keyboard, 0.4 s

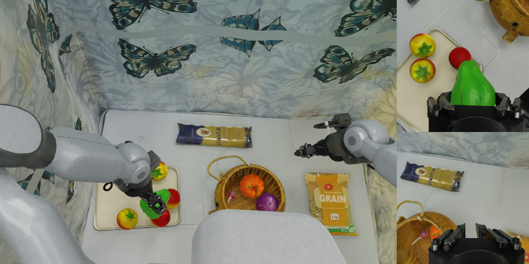R 338 1069 450, -28 93 26, 95 21 24, 22. L -118 1100 292, 13 99 -5, 70 -13 -70, 77. Camera 1287, 1 90 44, 100 -2 0

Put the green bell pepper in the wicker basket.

L> d107 r20 w6 k1 e1 l3 x41
